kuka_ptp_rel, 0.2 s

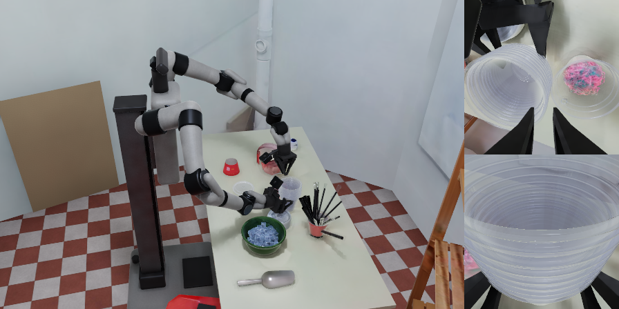R joints -17 57 -57 -94 45 -24 7, 475 -183 66, 85 43 -30, 45 -89 0, 64. L joints -64 3 -70 -67 -27 -17 -65, 476 -127 165, 6 -18 -98, -31 93 -19, 17. Camera 63 -1591 1285, 11 82 -56, 99 -13 0

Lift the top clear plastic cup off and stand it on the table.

R: GRIP(59.9)
L: PTP_REL {A1 0.66, A2 -0.68, A3 0.00, A4 1.07, A5 -0.76, A6 -0.23, A7 0.40}
L: GRIP(18.3)
